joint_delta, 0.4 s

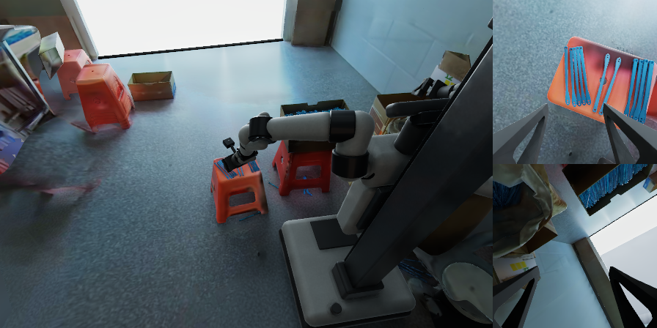R joints 48 67 125 -141 26 -40 -85, 283 -261 803, 77 3 -64, 33 84 43, 89. L joints -66 59 -108 -74 123 -5 16, 387 467 413, 48 28 -83, 47 -88 -3, 70. Camera -487 498 1375, 67 -8 -74, -12 -99 0

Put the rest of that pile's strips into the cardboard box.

R500500500500500500500499 L529484521541505493473501
